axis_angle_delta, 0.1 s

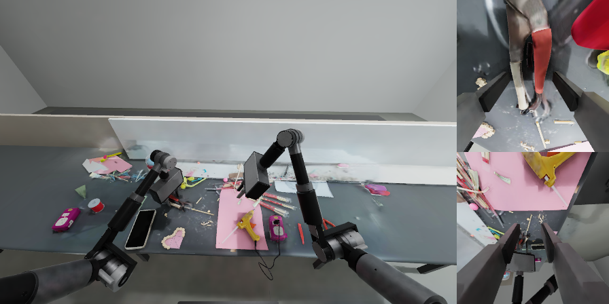R 522 -46 187, 2 42 -91, -100 4 0, 26. L 598 277 22, 0 0 -100, 88 -47 0, 54. Base. Camera 139 1 711, 77 0 -63, 0 -100 0

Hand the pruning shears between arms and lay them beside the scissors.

right rotation: -0.47 0.37 0.80 0.1; gripper: 2.6
left position: 0.1 0.0 -0.2; rotation: -0.60 -0.78 -0.20 0.1; gripper: 5.3
